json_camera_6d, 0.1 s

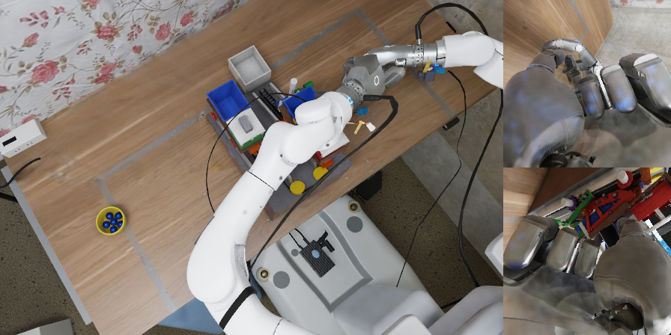R 256 -185 1023, -50 76 42, 68 64 -36, 29, tips -62 -142 236, -59 -181 237, -29 -143 139, -8 -143 134, 11 -149 126. L 239 -203 987, -24 -34 91, 71 -70 -7, 1, tips -56 161 215, -58 172 217, -33 153 124, -12 156 120, 8 161 112. Camera 1205, 0 -24 -97
{"right": {"position": [0.256, -0.185, 1.023], "rotation": [0.542, -0.108, 0.834, 0.679, 0.641, -0.358], "gripper": 0.029, "thumb": [-0.062, -0.142, 0.236], "index": [-0.059, -0.181, 0.237], "middle": [-0.029, -0.143, 0.139], "ring": [-0.008, -0.143, 0.134], "little": [0.011, -0.149, 0.126]}, "left": {"position": [0.239, -0.203, 0.987], "rotation": [-0.658, -0.630, -0.412, 0.712, -0.699, -0.069], "gripper": 0.001, "thumb": [-0.056, 0.161, 0.215], "index": [-0.058, 0.172, 0.217], "middle": [-0.033, 0.153, 0.124], "ring": [-0.012, 0.156, 0.120], "little": [0.008, 0.161, 0.112]}}

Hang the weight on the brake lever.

{"right": {"position": [0.254, -0.186, 1.022], "rotation": [0.540, -0.109, 0.834, 0.680, 0.641, -0.356], "gripper": 0.018, "thumb": [-0.059, -0.146, 0.235], "index": [-0.057, -0.176, 0.236], "middle": [-0.029, -0.143, 0.139], "ring": [-0.008, -0.143, 0.134], "little": [0.011, -0.149, 0.126]}, "left": {"position": [0.239, -0.203, 0.987], "rotation": [-0.659, -0.630, -0.412, 0.712, -0.699, -0.071], "gripper": 0.000, "thumb": [-0.057, 0.160, 0.215], "index": [-0.058, 0.172, 0.217], "middle": [-0.033, 0.153, 0.124], "ring": [-0.012, 0.156, 0.120], "little": [0.008, 0.161, 0.112]}}
